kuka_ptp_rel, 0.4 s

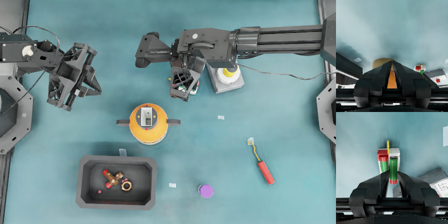R joints -11 30 -1 -1 62 9, 92 -37 33, -3 -11 -99, 94 -35 1, 12. L joints 25 -19 58 -34 33 -107, 50 201 84, -14 -44 -89, 93 -37 4, 0. Camera -151 35 781, 20 -2 -98, 0 -100 2

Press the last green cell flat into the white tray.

R: PTP_REL {A1 0.06, A2 0.33, A3 -0.71, A4 0.01, A5 0.39, A6 0.07}
R: GRIP(0.0)
L: PTP_REL {A1 -0.34, A2 -0.18, A3 0.10, A4 0.27, A5 -0.35, A6 -0.44}
